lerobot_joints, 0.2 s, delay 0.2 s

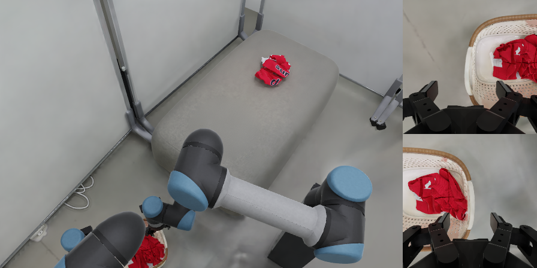R joints -163 -13 94 -170 -90 48, 515 46 234, 0 0 -100, -51 -86 0, 61. L joints -188 -11 80 -159 -90 24, 665 292 237, -1 0 -100, -53 -85 0, 85. Camera 124 305 1677, 30 -45 -84, -83 -56 0
{"right_j1.pos": -163.2, "right_j2.pos": -12.9, "right_j3.pos": 93.5, "right_j4.pos": -170.4, "right_j5.pos": -89.8, "right_j6.pos": 47.5, "right_grip.pos": 72, "left_j1.pos": -187.9, "left_j2.pos": -10.9, "left_j3.pos": 80.5, "left_j4.pos": -159.3, "left_j5.pos": -90.0, "left_j6.pos": 23.7, "left_grip.pos": 100}

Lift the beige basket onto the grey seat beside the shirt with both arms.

{"right_j1.pos": -163.2, "right_j2.pos": -12.9, "right_j3.pos": 93.5, "right_j4.pos": -170.4, "right_j5.pos": -89.8, "right_j6.pos": 47.5, "right_grip.pos": 72, "left_j1.pos": -187.8, "left_j2.pos": -10.5, "left_j3.pos": 80.3, "left_j4.pos": -159.6, "left_j5.pos": -90.0, "left_j6.pos": 23.6, "left_grip.pos": 100}
